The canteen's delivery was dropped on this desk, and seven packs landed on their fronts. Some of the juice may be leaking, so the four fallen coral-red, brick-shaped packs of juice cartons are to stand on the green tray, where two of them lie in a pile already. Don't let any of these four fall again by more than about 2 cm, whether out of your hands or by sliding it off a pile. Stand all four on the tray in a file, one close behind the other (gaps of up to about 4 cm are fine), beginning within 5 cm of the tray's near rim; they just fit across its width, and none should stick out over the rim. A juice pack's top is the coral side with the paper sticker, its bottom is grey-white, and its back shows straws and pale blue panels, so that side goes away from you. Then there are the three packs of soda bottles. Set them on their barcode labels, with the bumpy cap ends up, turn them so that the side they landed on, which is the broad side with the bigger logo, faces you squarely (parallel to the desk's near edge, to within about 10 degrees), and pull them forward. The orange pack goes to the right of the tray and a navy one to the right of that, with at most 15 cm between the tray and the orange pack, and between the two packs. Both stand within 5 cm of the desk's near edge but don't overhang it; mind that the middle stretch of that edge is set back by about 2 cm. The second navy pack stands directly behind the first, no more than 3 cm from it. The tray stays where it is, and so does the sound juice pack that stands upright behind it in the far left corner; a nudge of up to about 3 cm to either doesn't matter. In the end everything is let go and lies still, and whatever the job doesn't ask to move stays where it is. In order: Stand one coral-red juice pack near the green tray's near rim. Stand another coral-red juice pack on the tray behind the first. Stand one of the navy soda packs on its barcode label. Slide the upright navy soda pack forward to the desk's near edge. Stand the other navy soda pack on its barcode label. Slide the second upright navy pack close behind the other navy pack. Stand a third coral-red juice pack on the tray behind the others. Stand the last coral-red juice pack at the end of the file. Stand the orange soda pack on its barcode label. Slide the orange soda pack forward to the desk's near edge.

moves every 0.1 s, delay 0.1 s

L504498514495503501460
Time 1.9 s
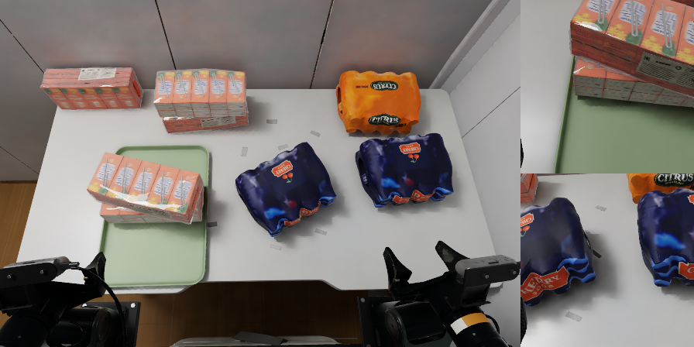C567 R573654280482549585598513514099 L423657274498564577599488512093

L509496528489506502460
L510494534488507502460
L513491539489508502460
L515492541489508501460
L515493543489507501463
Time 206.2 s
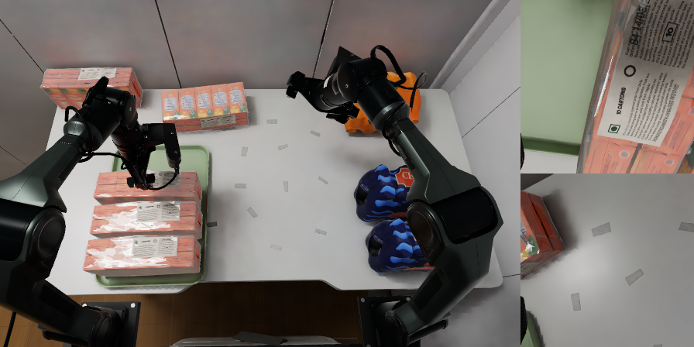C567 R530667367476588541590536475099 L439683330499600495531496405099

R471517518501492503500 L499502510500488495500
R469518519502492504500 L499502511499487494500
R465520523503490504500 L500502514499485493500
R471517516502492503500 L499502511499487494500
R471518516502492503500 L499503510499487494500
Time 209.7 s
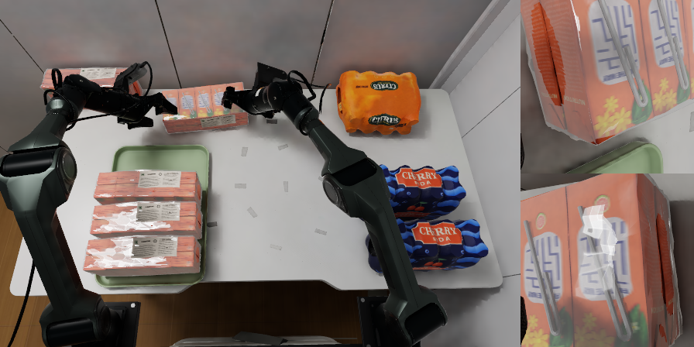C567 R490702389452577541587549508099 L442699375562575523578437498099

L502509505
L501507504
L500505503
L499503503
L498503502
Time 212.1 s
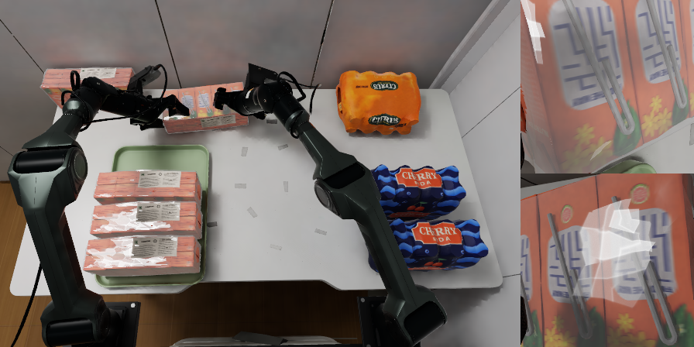C567 R484702388453578541587549508099 L449702377561575524578437499099

R488500496 L511496505
R489499496 L510496504
R489499496 L510496504
R489499496 L510496504
R488499496 L510496504
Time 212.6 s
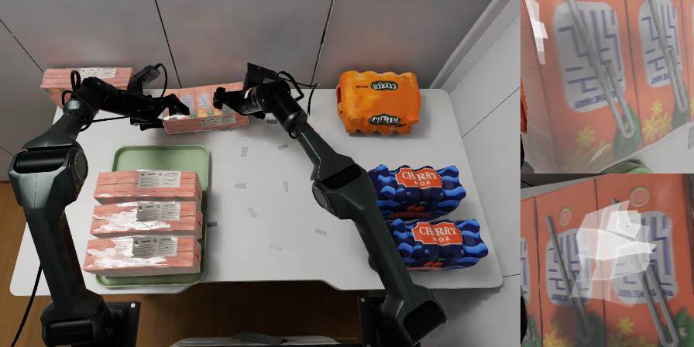C567 R484703388453578541587548508099 L449702377561576524578437500099

R489499496 L510496503
R489499496 L510496503
R490499496 L509496502
R490499496 L509496502
R479494488500498505500 L521491496500505495500
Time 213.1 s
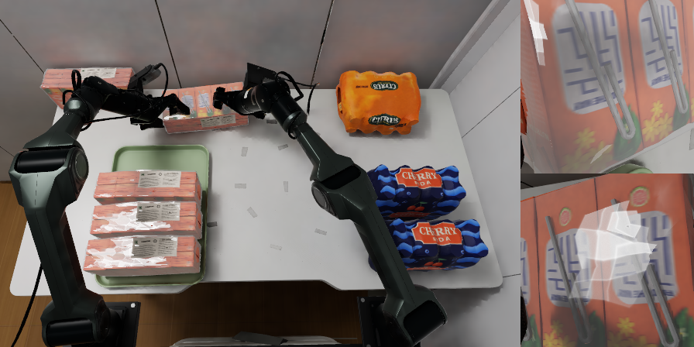C567 R484703388454579541588548508099 L449702377560576524578438500099

R466488480499497509500 L534486490499508492500
R464487479499497510500 L536485489499508491500
R478492481497497507500 L546485486498509491500
R490496483497497505500 L557484482497509490500
R504498480496496504500 L570484480497508491500
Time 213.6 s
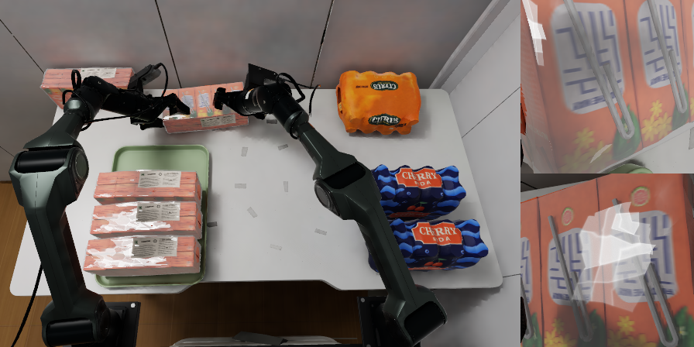C567 R485702388452577542586550509100 L449702377561576524578437500100

R501498481495496503500 L568485480497508491500
R509499481495496503500 L574485478497506491500
R508500481495496503500 L573484477496506491500
R513501476494495503500 L578483478490504491500
R503499478495495503500 L568482480489505491500
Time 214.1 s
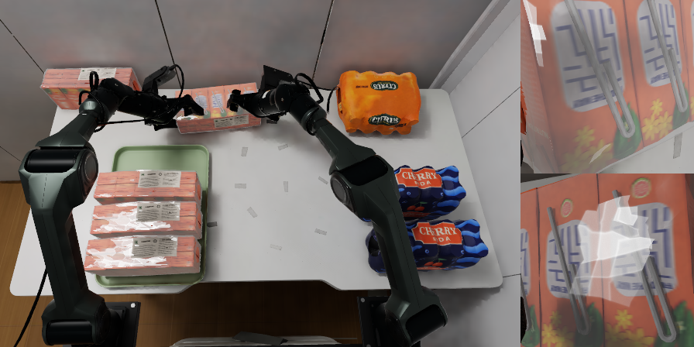C567 R497703386451578540586549510100 L461702377561575524578437500100

R506500476494495503500 L570480482484504490500
R501500475494495503500 L564480482485505490500
R506501470493493504500 L569480478486504491500
R512501467493492504500 L576480474488503491500
R503501470493493504500 L567480475492504492500
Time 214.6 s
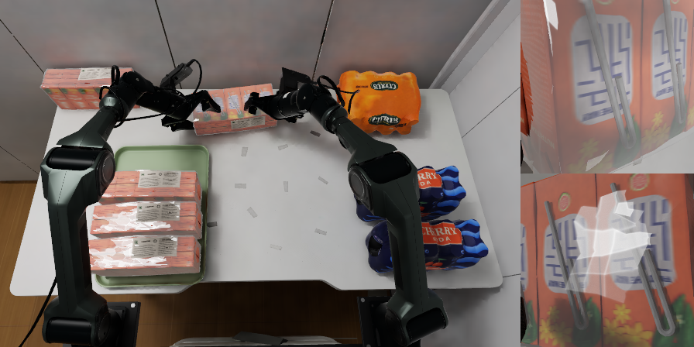C567 R510703384450578538586549512100 L474702376563576515575435514100

R494501473493494504500 L558480478494505492500
R495500469492493504500 L558480476497504492500
R502501461491491504500 L564480472498502493500
R509502455490490505500 L571480466498501493500
R501502461490492505500 L564480470498502493500
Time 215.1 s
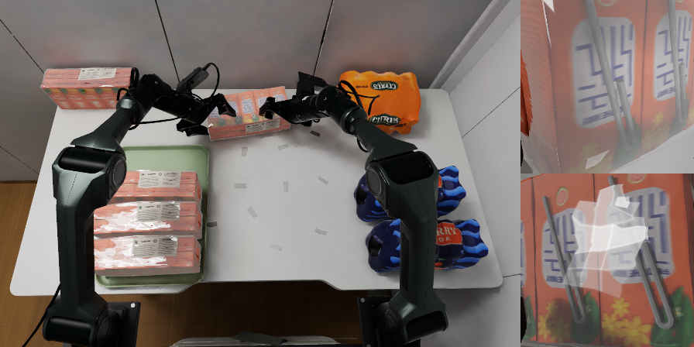C567 R519704381449578537586549514100 L483702372562577514575436516100

R500502460490491506500 L562480469498501493500
R498501454490490506500 L559480468498500493500
R500501447490488507500 L561480463498500493500
R501501444489488508500 L561480459498500493500
R498501442489488508500 L559480457498499493500
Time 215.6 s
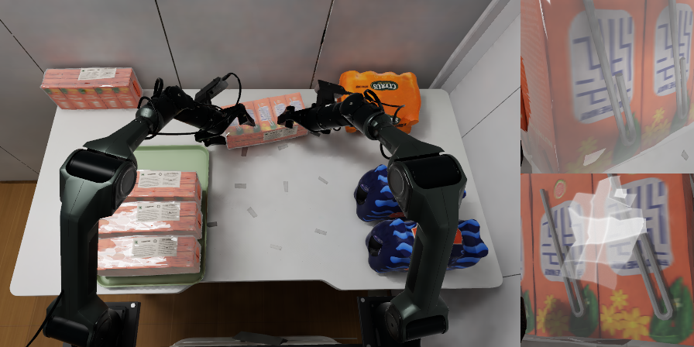C567 R531704374448578535585549516100 L496702364562577515575436518100

R494499439489488509500 L554481456498499493500
R490499436489487510500 L550481455498499493500
R485499437489487510500 L545481457498499493500
R480497440489487511500 L540480460499500494500
R477497441488487511500 L536480463499500494500
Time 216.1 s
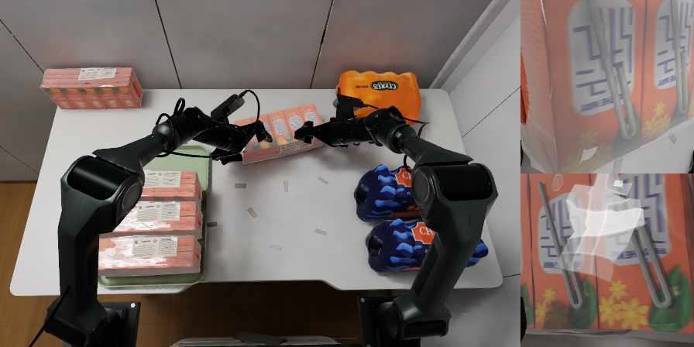C567 R540704363448578534585549519100 L506702352561577518574436522100

R475497440488487512500 L534480464499501494500
R471496447488488512500 L530480472499501494500
R466496449485488511500 L531476476500502493500
R463495451482487511500 L532473479500502492500
R461495450480487511500 L533471480500502491500
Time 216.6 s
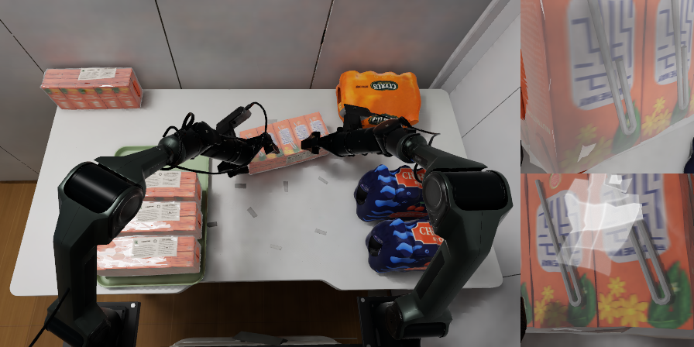C567 R543704357448579532585549519100 L509702345561577519573436523100

R462495448479487511500 L532471479500502491500
R462496447478487510500 L531472479500503492500
R462496446478487510500 L530472479500503492500
R462496445477488510500 L530472479500503492500
R461495445477488510500 L529472479500503492500
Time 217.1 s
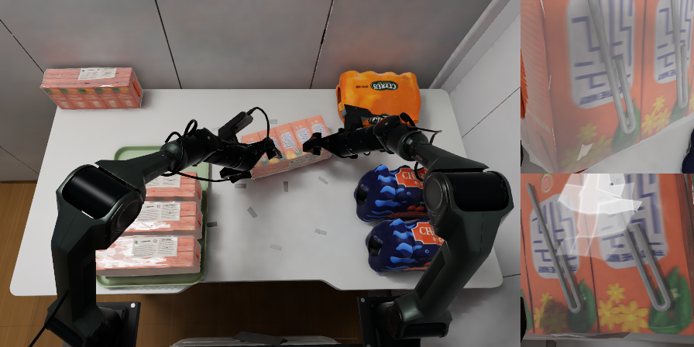C567 R544704355450582526586548516100 L510702341561577519573436525100

R461495445476488510500 L529472479500503492500
R461496447478488511500 L528472482500503492500
R460495449480488511500 L527472485500503492500
R460495452482489512500 L527471488500504492500
R460495453482489512500 L527471489500504492500
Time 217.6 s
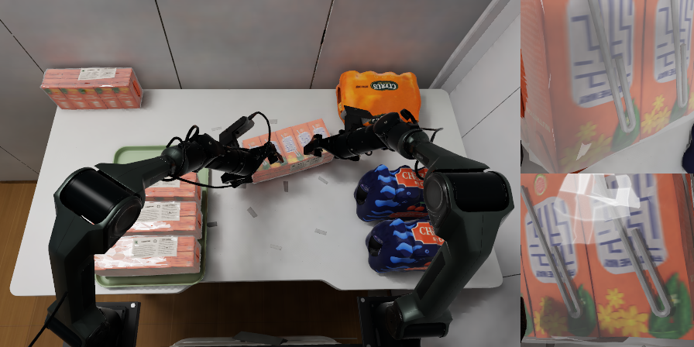C567 R545704353451584522587547514100 L511702339561577520573436525100

R460495453482489512500 L527471489500504492500
R460495453482489512500 L527471489501504492500
R460495453482489512500 L526471489501504492500
R460495453482489512500 L526472489500504492500
R460495453482489512500 L527472489500504492500
R460491458481490511500 L524465493503502492500
R461487463481490509500 L522458496506501491500
R460473467483490510500 L522443501507500490500
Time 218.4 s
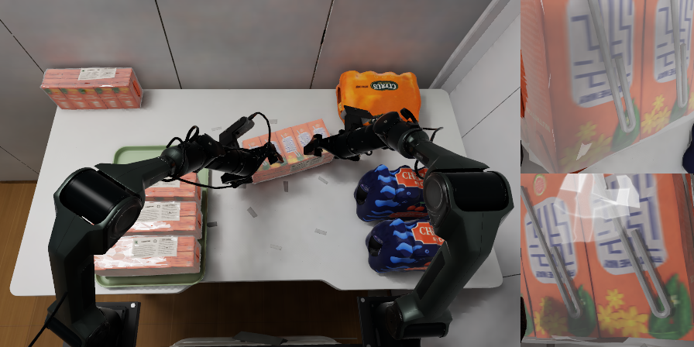C567 R545704353451585519587548513100 L511702338561577520573436525100

R460459473488491510500 L522428507508499489500
R461463473490491510500 L523432508507499489500
R461461473491492510500 L522430509507499490500
R461460472490492510500 L521430510507500490500
R459453476491492511500 L519426509507501488500
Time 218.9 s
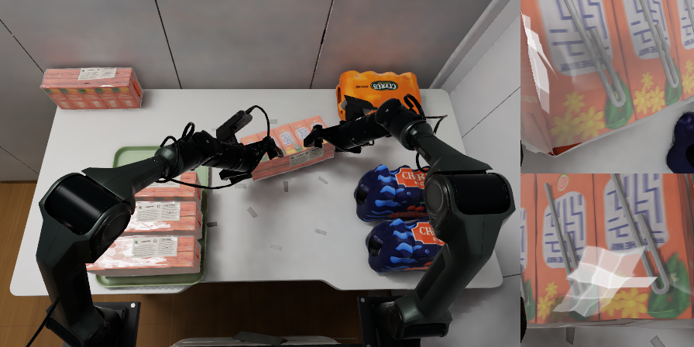C567 R544696355451585519587548512100 L510693340561576524572435525100

R458447479492491511500 L516423509507502485500
R457453479492491510500 L516428507507503482500
R457461477491491510500 L516435504507504481500
R461481477489492508500 L517453504505504485500
R462498478488492508500 L518469504503504489500
